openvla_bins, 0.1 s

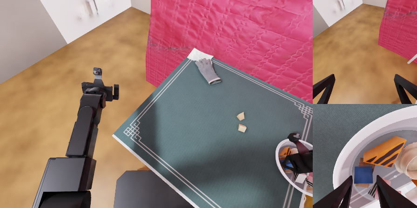R 563 254 588, -1 49 87, 98 -15 10, 41. L -240 -83 644, -9 -45 89, 99 6 13, 99. Base. Camera 667, 1 -50 -87

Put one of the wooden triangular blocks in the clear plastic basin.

128 128 128 128 128 128 106 128 128 128 128 128 128 253 128 128 128
